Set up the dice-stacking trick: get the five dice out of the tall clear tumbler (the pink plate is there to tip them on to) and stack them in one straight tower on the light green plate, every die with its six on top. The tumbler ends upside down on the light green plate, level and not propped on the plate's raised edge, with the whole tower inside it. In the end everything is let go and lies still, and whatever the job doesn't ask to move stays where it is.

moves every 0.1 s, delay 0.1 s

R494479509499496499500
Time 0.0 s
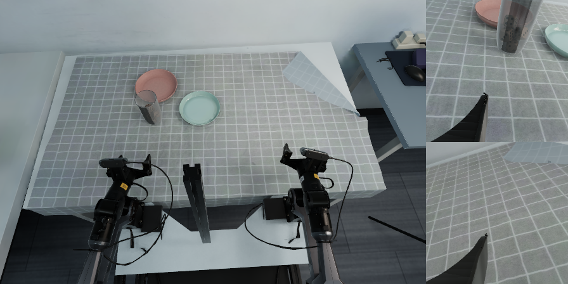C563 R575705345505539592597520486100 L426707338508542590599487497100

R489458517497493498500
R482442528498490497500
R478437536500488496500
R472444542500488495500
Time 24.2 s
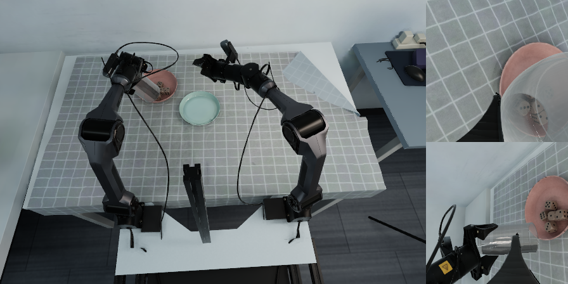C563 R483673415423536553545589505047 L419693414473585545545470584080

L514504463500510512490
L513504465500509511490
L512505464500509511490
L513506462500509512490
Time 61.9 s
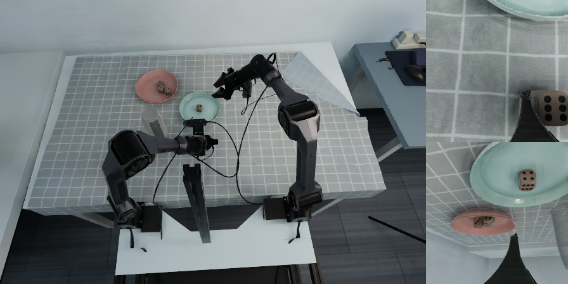C563 R497702408429570509486499401049 L483733367497586550600500505042

L500498500
L500498501
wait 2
R497506487501499499500 L500488496
R494513474501497499500 L500479492
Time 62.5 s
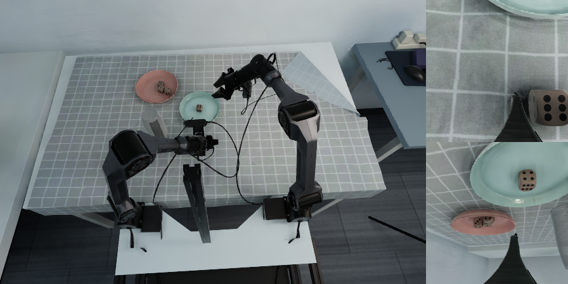C563 R498703407430570509486499401049 L483733367497587550600500505049

R490518465501495500500 L499471488
R489513475502496501500 L497478490
R489512474502495501500 L493473492502503501500
R490513471502495501500 L490466494504507500500
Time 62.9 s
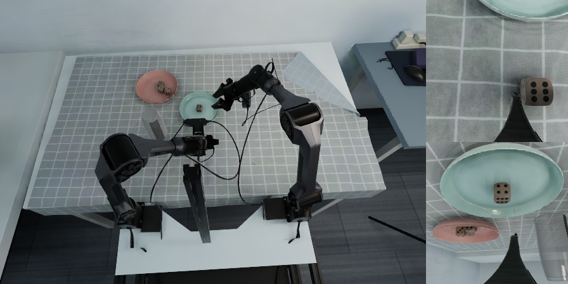C563 R497708398430571506491499400049 L484727364499586550600499504049

R490516464501495500500 L487459493505511500500
R491512474501496500500 L488471494503508501500
R490512473501496501500 L481475496503508501500
R490513470501495501500 L473474498503508500500
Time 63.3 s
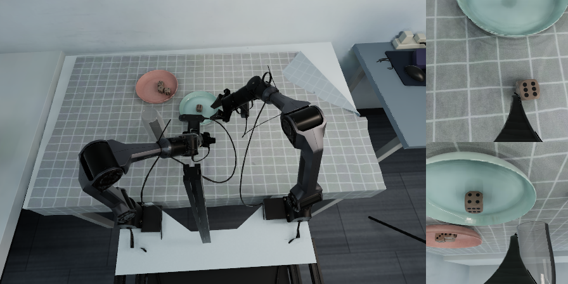C563 R495713388430572503495499400049 L482715362506583555600498492049

R491516466501495501500 L469471499504509500500
R491513473501496500500 L476477501503507499500
R492510477501497500500 L481485500503507499500
R493508480501497500500 L483491500502506499500
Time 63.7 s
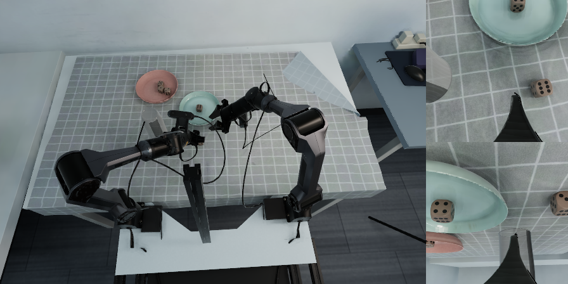C563 R493717378430572500500499400049 L473707361510581558599499483049

R493508481501497501500 L483492500502506499500
R494507484 L486493500502505498500
R494506487501498501500 L489494500501504498500
R495505489 L491495500501503498500
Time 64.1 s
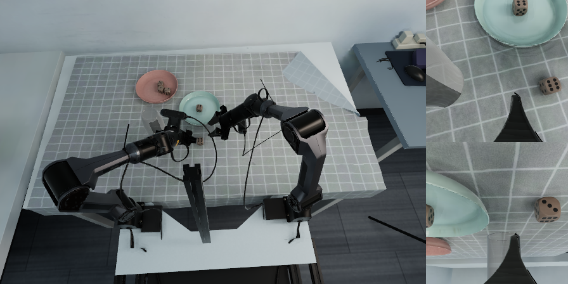C563 R492720372430572498502500400049 L468705361514580559597500477049

R496504491500498500500 L492496500501503498500
R496504491 L493496500501502498500
R496504491 L493496500501502499500
R496504490 L493495500501502499500
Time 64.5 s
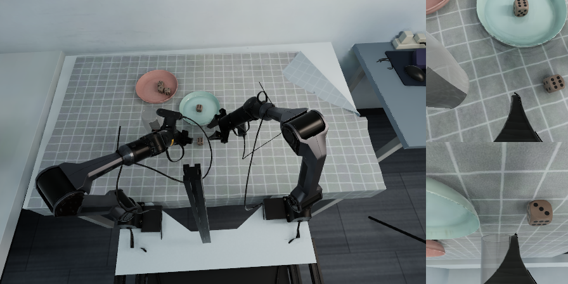C563 R492721369430572498503500400049 L465704361517579559596499473049

R497503493 L495496500
R497501496 L498497501
R497500499 L500498501
R497500499
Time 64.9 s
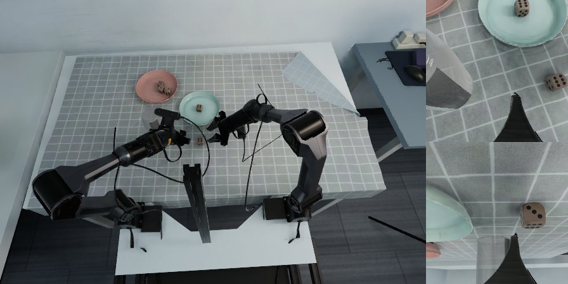C563 R492722367430572497504500400049 L464703360518579559596500471049

R498500499
R498500499
R498500499
hold
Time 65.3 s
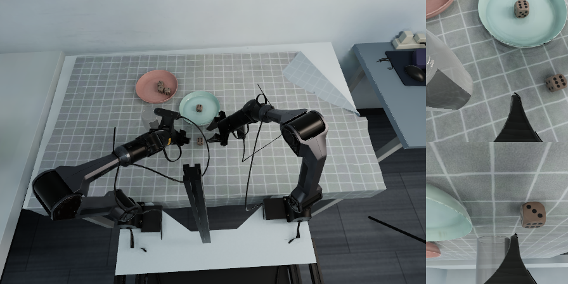C563 R491722367430572497504500400049 L464703361518579559596499472049

hold
hold
hold
R494509500 L498487506500503503500
R488517500 L496474513499505507500
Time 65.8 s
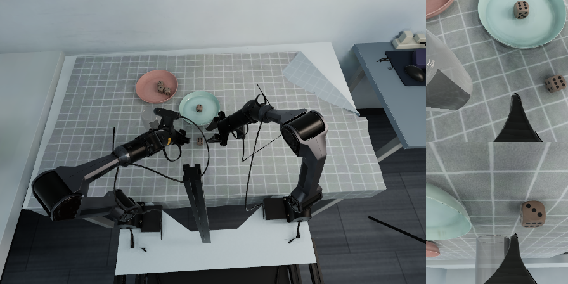C563 R491722367430571497504500400049 L464702361518579559596499471049

R484524500 L495462518499507510500
R488521500 L496471513498505508500
R489516501 L494476516497506509500
R489513502 L493478521496506510500
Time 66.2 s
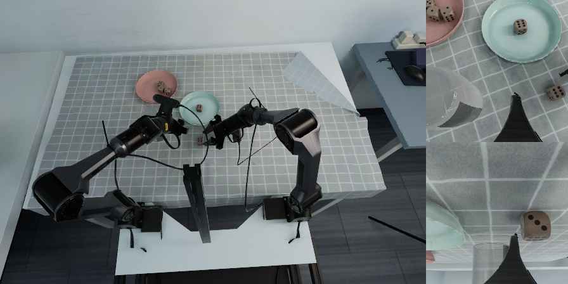C563 R487727366430571497504500400049 L463692366517579558594505465049

R487513503 L492473527497507512500
R490510503 L495480519497506509500
R491508503 L493485523497506510500
R492507503 L492488528496506510500
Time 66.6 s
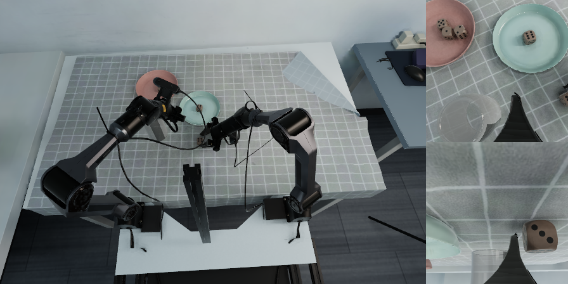C563 R484731366430572497504500400049 L461684374513582556590514459049

R492508503 L491486536497507512500
R493507503 L494491526497506509500
R495504503 L493496528497506509500
R497502503 L492500532497506509500
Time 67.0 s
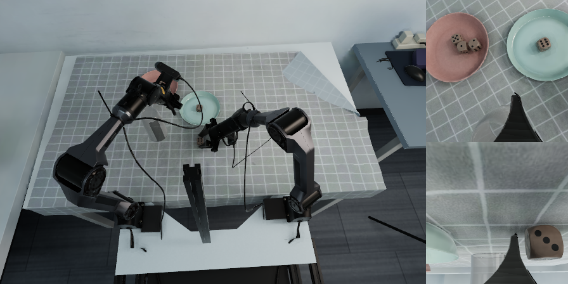C563 R482732366430572497504500400049 L458679384509584554585522452049

R498502503 L490501539497507511500
R498502503 L493502528497505509500
R498502503 L493505528497505509460
R499501502 L492508532497506509460
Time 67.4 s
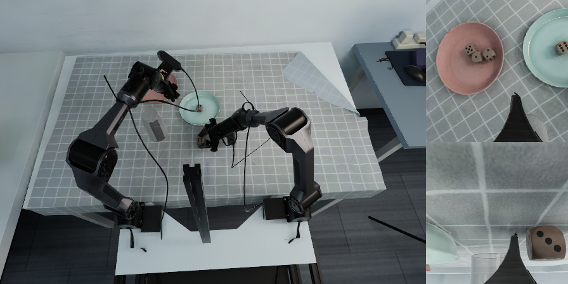C563 R482733366430572497504500400049 L455679395504585552579529446042

L490511539497507511470
L492510528497505508490
L493513527497505508500
L492516529497506510500
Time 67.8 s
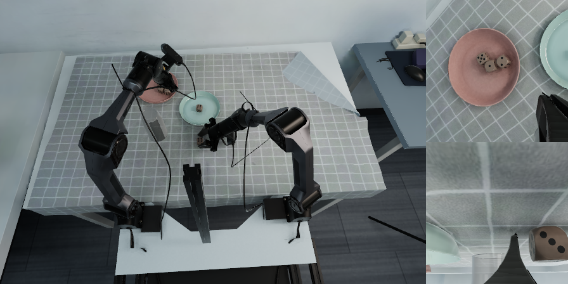C563 R482733367430572497504500400049 L453682406500587550572534440002

L491520536497507512500
L492517525497505509500
R500500500500499500460 L491520523497505510500
R500500499500499500460 L491523525498506510500
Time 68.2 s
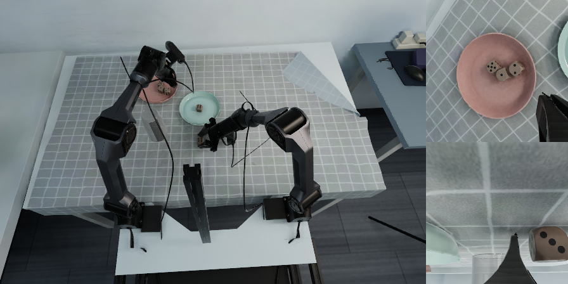C563 R482733367430572497504500400042 L451688416496588548565539434002

R500500499500499500465 L490528530498507512500
R500501498500499500475 L492522522498505509500
R501492501500500500475 L493524520499505509500
R502484503500500500475 L493526521499506510500
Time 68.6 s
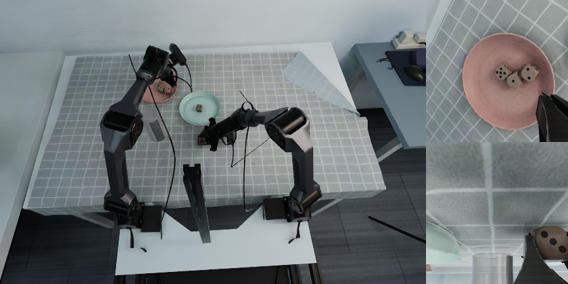C563 R481733367430571498504500400025 L448697424491588546556543429002

R502476504 L493532526500507511500
R501477504 L494525520500505509500
R503479515500502501490 L495526518500505509500
R506482526500504501490 L495528519500506510500
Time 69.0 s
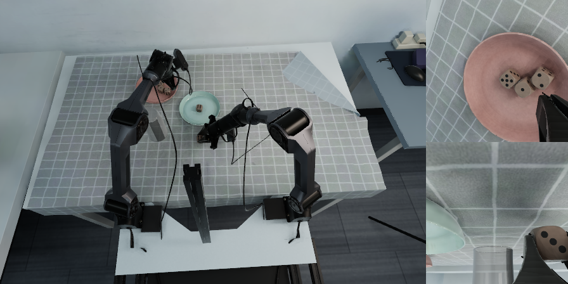C563 R482729368431572497505500400025 L447707429486588544547546424002

R508482534500506501490 L495534522500507511500
R507488526500504501490 L497527516500506509500
R508492527499504500490 L498514509501503505500
R509494532499504500490 L499501505502501502500
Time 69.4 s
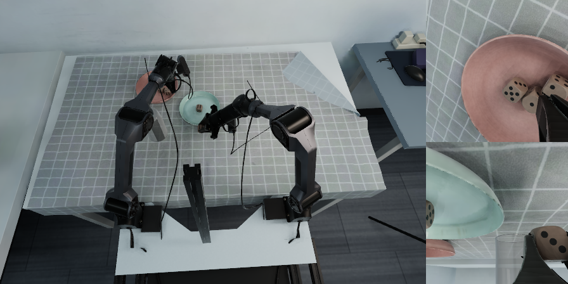C563 R483723377430571501500501400025 L445717434481588544537548420002

R510493536499505500490 L500496504
R511493539499505500490 L500497502
R510493539499505500490 L500497502
R509494536499505499490 L500498502
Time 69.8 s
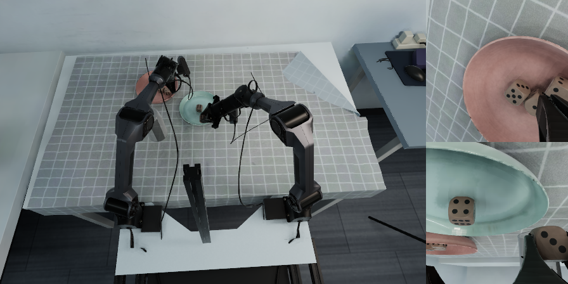C563 R485721389429571505495501400025 L445718435480587545536549421002

R508497525499504499490 L500498501
R507498520499503499490
R506498518499503500490
R506497518499503500490
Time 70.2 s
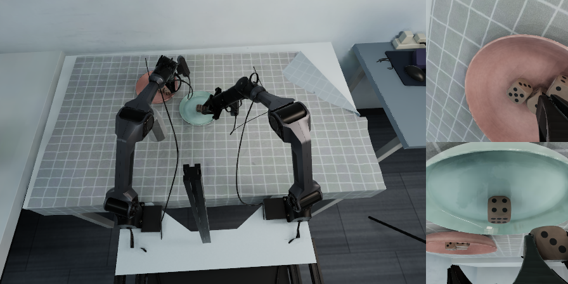C563 R486720398430571507491501400025 L445717435480587545536550421002

R506497516
R506498513
R505498511499502500490
R505498510
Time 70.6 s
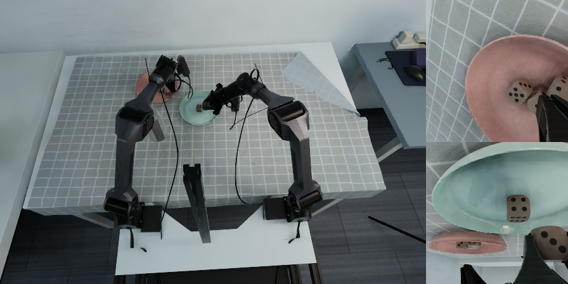C563 R487720403430571508489501401025 L445717435480587545536550421002

R504498510
R504498510
R504498508500502500490
R504499505
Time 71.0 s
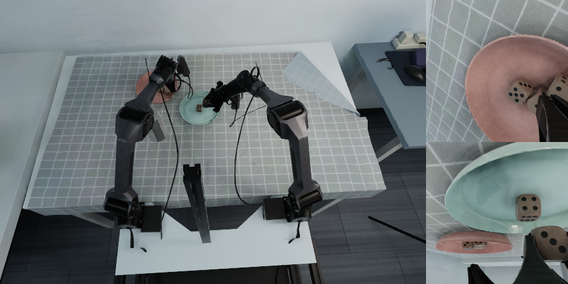C563 R487720406430571509488500401025 L445717435480587545536550421002

R504499503
R503499503
R503499503
R503499503
R503499503
R502499502
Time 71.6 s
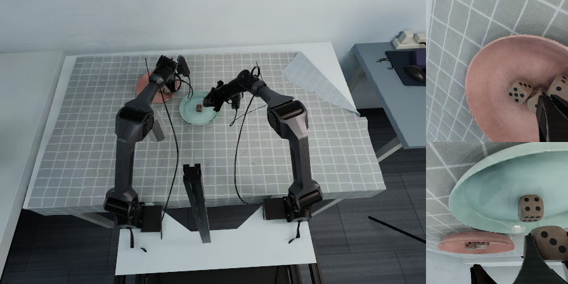C563 R488720407430571509487500401025 L445717435480587545536550421002

hold
hold
hold
R488502503 L498514506499502499500
R476504506 L497528511498504497500
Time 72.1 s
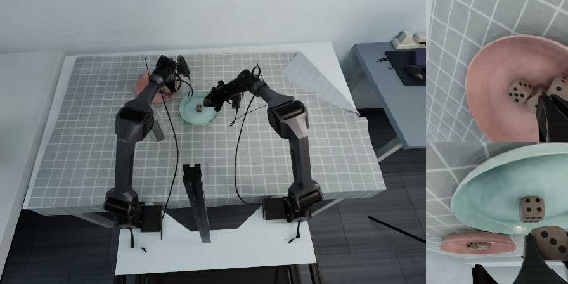C563 R488720407430571510486500401025 L445717435480587546536550421002

R478505504 L498527510498504498500
R478509500 L497529509497503498500
R481511500 L498527509498502498500
R487511502 L499523509
